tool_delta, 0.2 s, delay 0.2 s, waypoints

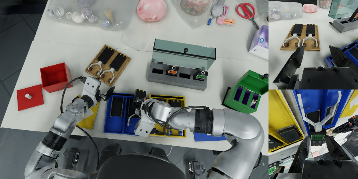R 19 614 166, -31 88 37, -91 -39 16, 40. L -114 651 264, 47 43 77, 85 -2 -52, 67. Camera 692, 0 94 35, 100 0 0

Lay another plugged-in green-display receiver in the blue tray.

R516501512523502485489 L497498498501499501501
